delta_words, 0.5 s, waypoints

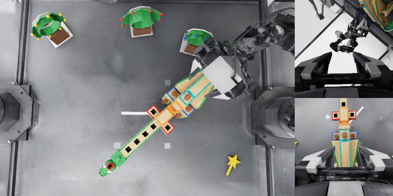R 139 521 79, -41 84 -35, -66 0 75, 55. L -50 303 189, 78 34 -53, 14 72 68, 52. Camera 712, 1 100 9, 100 -1 0

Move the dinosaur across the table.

R left 19 down 45 near 20 ccw 1 open 1 L right 0 tipaway 0 open 1
